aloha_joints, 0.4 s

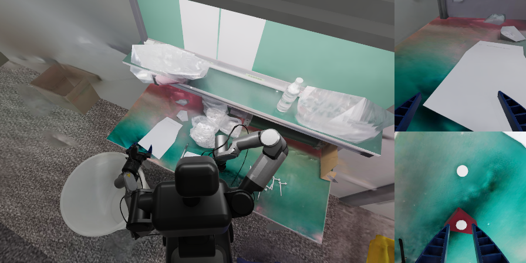R joints 62 -151 -65 -135 86 -56 75, 254 -170 57, -1 1 -100, 99 17 -1, 29. L joints 9 11 27 -119 -116 -50 -42, 432 318 69, 92 -25 -29, -26 -97 0, 102. Camera -128 -29 1233, 48 -2 -88, -6 -100 -2
[0.162, 0.197, 0.477, -2.080, -2.019, -0.867, -0.727, 1.00, 1.087, -2.637, -1.141, -2.348, 1.506, -0.974, 1.301, 0.29]

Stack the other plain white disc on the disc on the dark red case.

[0.162, 0.197, 0.477, -2.080, -2.019, -0.867, -0.727, 1.00, 1.095, -2.695, -1.178, -2.332, 1.505, -0.989, 1.301, 0.30]
